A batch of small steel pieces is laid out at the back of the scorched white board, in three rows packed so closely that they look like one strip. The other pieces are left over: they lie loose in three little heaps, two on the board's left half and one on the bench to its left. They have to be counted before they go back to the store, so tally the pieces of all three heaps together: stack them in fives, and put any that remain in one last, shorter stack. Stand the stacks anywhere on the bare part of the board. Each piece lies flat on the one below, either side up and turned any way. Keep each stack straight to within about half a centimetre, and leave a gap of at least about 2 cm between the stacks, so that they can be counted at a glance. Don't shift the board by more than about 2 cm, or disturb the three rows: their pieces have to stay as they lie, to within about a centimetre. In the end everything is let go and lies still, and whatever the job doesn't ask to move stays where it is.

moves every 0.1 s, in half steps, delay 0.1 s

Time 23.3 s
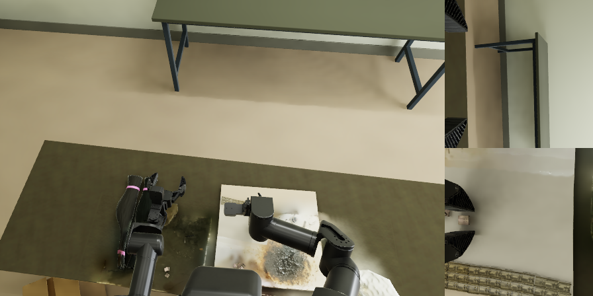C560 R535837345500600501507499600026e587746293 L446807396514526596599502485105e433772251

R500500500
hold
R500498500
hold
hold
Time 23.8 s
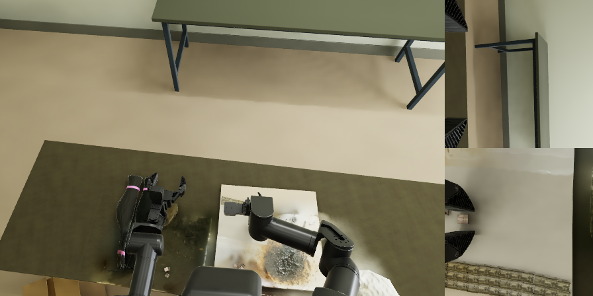C560 R535837345500600501507499600026e587746293 L446807396514526596599502485105e433772251

hold
hold
R500500498500500500481
R500500498500500500481
R500500500500500500487
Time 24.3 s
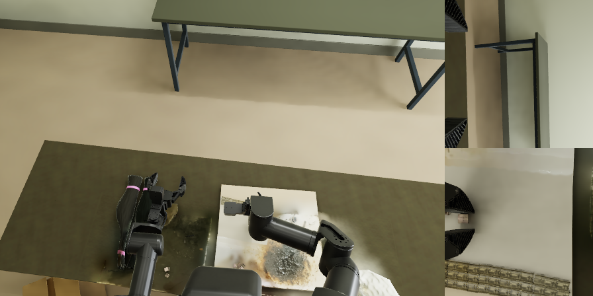C560 R535837345500600501507499600016e587746293 L446807396514526596599502485105e433772251

R502502500
hold
hold
R500486498500496500504
R500474498500492500500
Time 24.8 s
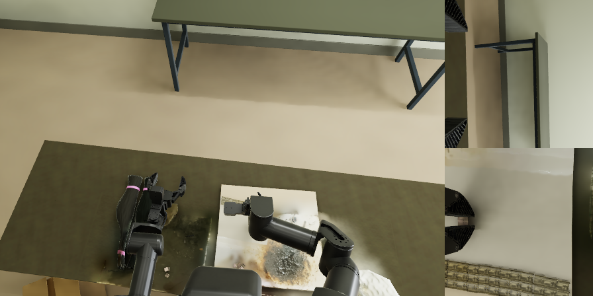C560 R535836345500600500507500600012e587745293 L446807396514526596599502485105e433772251

R500474488500478500500
R499484478502468500500
R500494468502462500500
R497496464500462500500
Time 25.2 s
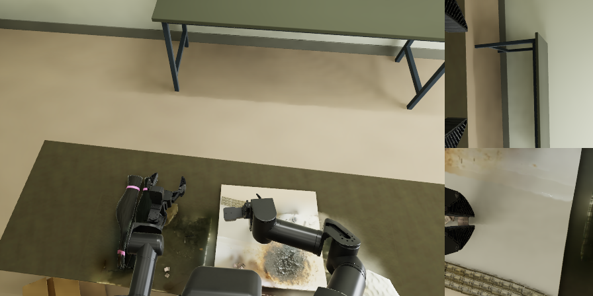C560 R534833341499600500490499599012e592742293 L446807396514526596599502485105e433772251

R500498466500462498500
R498500470500464498500
R501500480500478500500
R502504486502482500500
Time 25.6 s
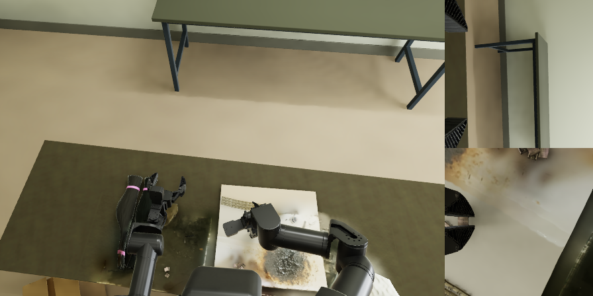C560 R533833334500600499464500593012e597739292 L446807396514526596599502485105e433772251

R500506488502480500500
R500508484500480500500
R501504490500484500500
R501508496502488498500
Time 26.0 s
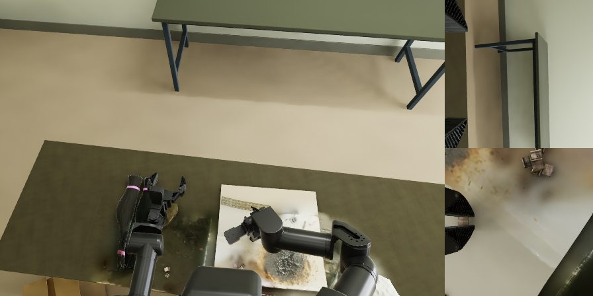C560 R533834331499600500453500588012e599738291 L446807396514526596599502485105e433772251

R502512500502492500500
R500514500500494500490
R502510500
R500506498500498500504
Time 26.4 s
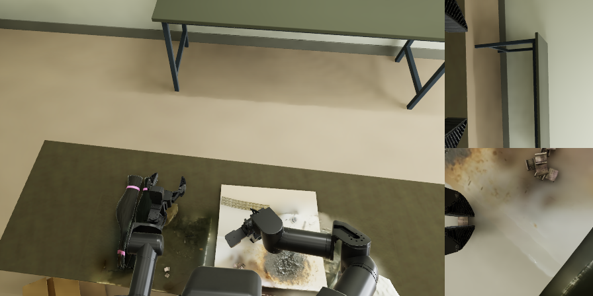C560 R533836331500600500448500586012e599738291 L446807396514526596599502485105e433772251

hold
hold
R500500498500498500490
hold
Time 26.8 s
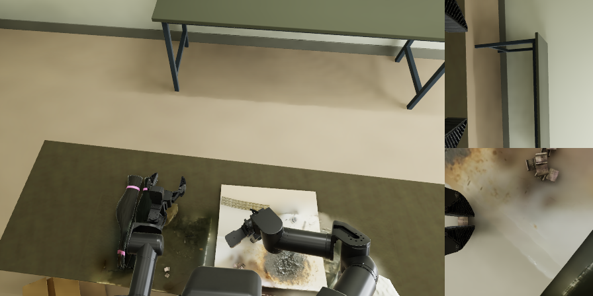C560 R533836331500600500448500585012e599738291 L446807396514526596599502485105e433772251

R500500500500500500504
hold
R500500500500500500490
R500500500500500500514
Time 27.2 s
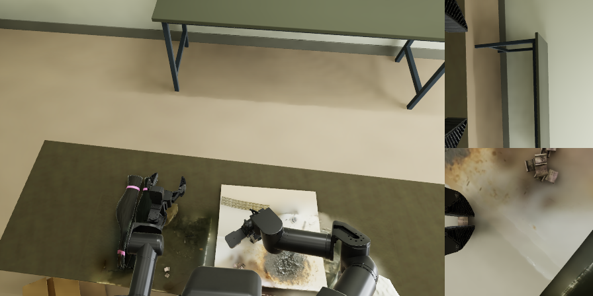C560 R533837331500600500448500585012e599738291 L446807396514526596599502485105e433772251

R500500502500500500513
R500500502500500500510
hold
hold
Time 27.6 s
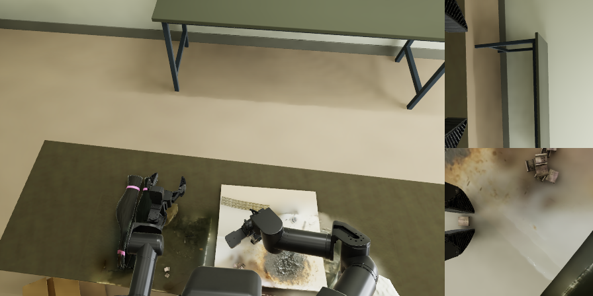C560 R533837331500600500448500585022e599738291 L446807396514526596599502485105e433772251

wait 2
R500486500
R500472500500498500500
R514468516502492500500
R528472533502488500500
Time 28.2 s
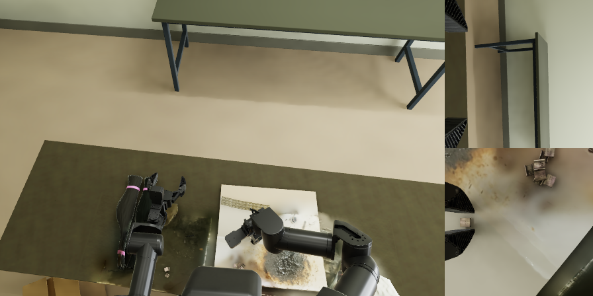C560 R533833331499600500445500583022e600736292 L446807396514526596599502485105e433772251

R535484540502488498500
R533492536500492498500
R528498527500494500500
R523500523500494500500
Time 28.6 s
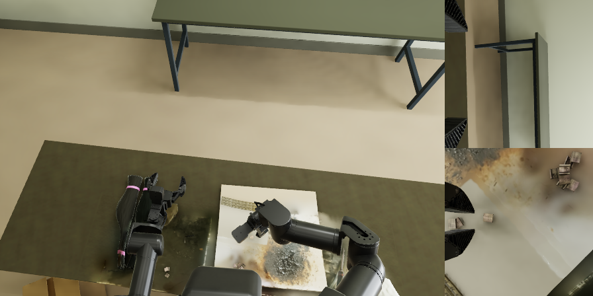C560 R539831337500600500439500579022e603732292 L446807396514526596599502485105e433772251

R519502520500494500500
R516502518500494500500
R514504514
R509502509
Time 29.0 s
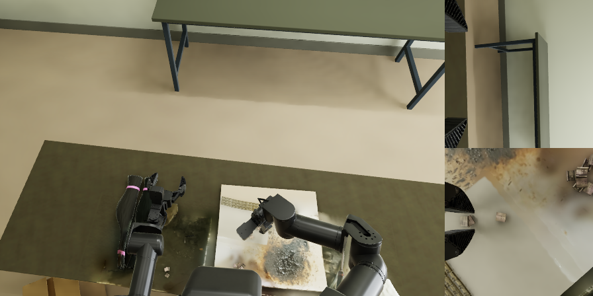C560 R542832341500600500435500576022e603731293 L446807396514526596599502485105e433772251

R504506503
R502510504
R502514502
R500512498
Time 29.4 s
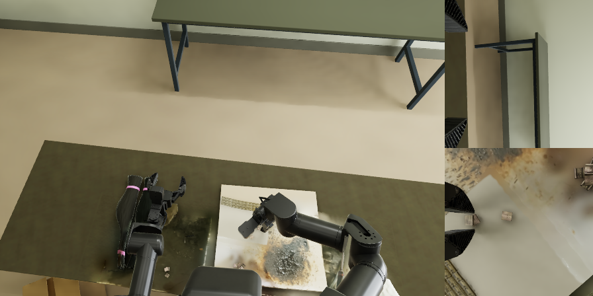C560 R543833342500600500436500577022e603731293 L446807396514526596599502485105e433772251

R499508496
R499504496
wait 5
R500500498500498500500
hold
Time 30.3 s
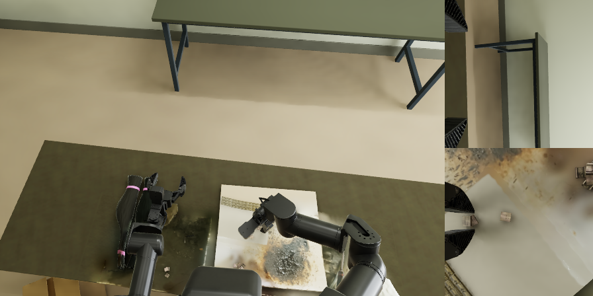C560 R543834341500600500435500576022e603732293 L446807396514526596599502485105e433772251

R500506500
R500510502
R502510500
R502508500
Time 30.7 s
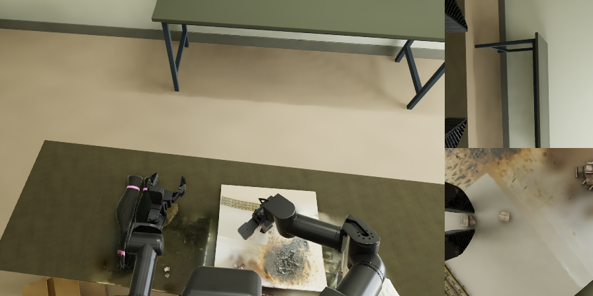C560 R543835341500600500435500576022e602732293 L446807396514526596599502485105e433772251

R502504500502498500486
R500502500502498500486
R502500498500500500490
hold
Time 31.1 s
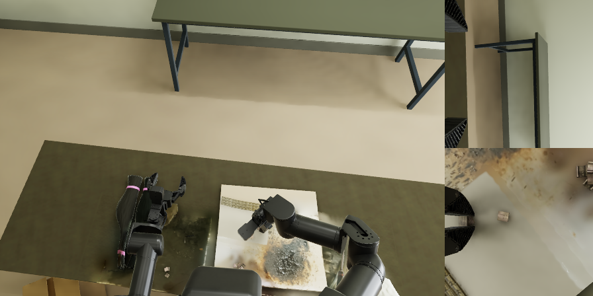C560 R543836341500600501434499575014e602732293 L446807396514526596599502485105e433772251

R502500500500500500495
R502500500500500500495
R500486500500500500504
R500472498
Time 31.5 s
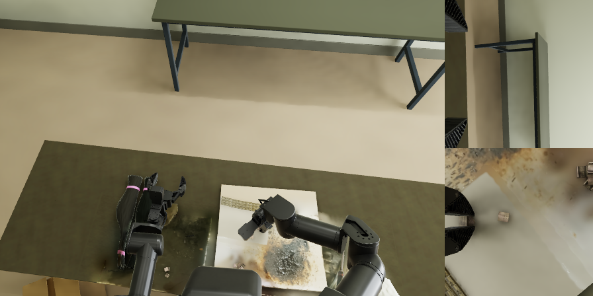C560 R543835340500600500434500575014e603732292 L446807396514526596599502485105e433772251

R484474488500494500490
R471480478500490500490
R466492468500490500504
R468496472502490500500
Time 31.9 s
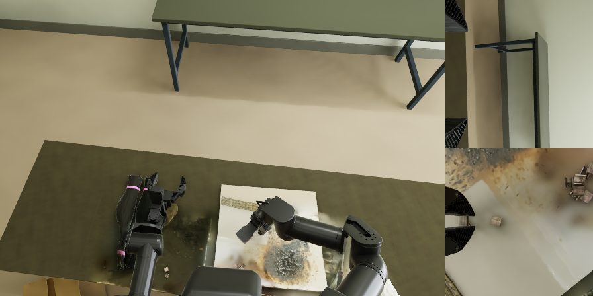C560 R539831337500600500431500572014e603732292 L446807396514526596599502485105e433772251

R475500477500492500500
R479504480500494500500
R484506484500494500500
R484506482498494500500
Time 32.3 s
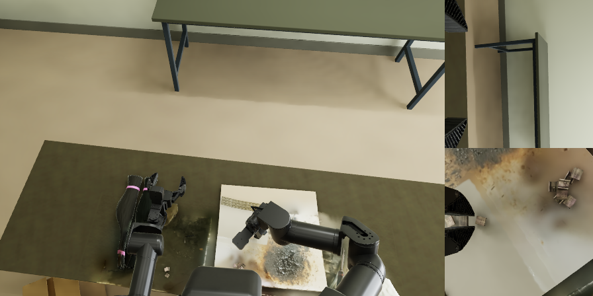C560 R535832333500600501428500569014e602733292 L446807396514526596599502485105e433772251

R486504488
R491502491500496500500
R495508495
R496512497
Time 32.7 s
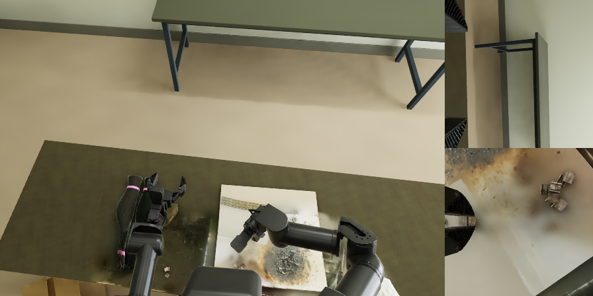C560 R534833331500600500426500567014e602734292 L446807396514526596599502485105e433772251

R496516499
R496510499
R498504498
hold
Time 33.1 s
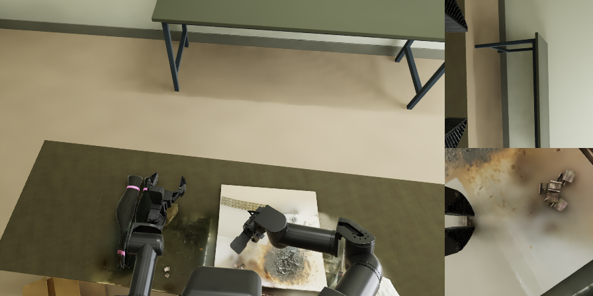C560 R534835331500600500426500567014e601734292 L446807396514526596599502485105e433772251

hold
hold
R498500500500500500514
R498500500500500500513
R500500500500500500510
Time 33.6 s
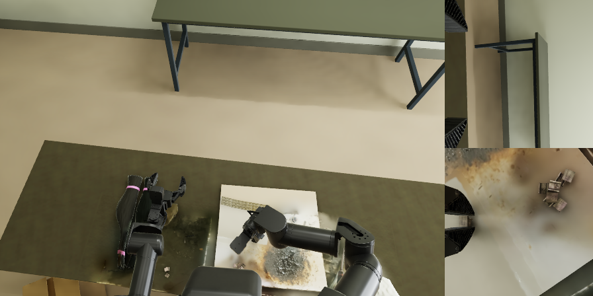C560 R533835330500600500426500567022e601735293 L446807396514526596599502485105e433772251

hold
hold
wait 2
R500488502500498500500
R502474504500494502500
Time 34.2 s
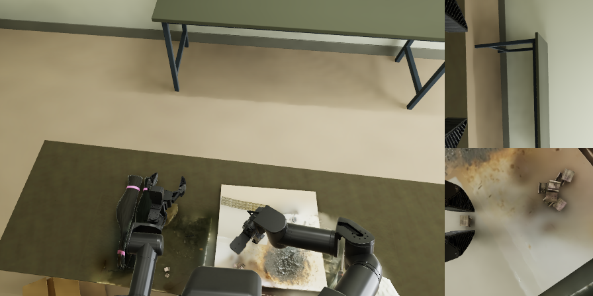C560 R533835330500600500426500567025e601734293 L446807396514526596599502485105e433772251

R512474519502480502500
R524480531502470500500
R533492538502466498500
R533496538502470500500
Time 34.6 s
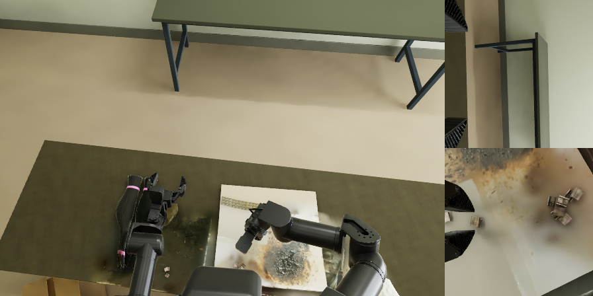C560 R536831333500600500416500554025e603730293 L446807396514526596599502485105e433772251

R526498527500480500500
R521504521500484498500
R514508516502482498500
R510506515502482500500
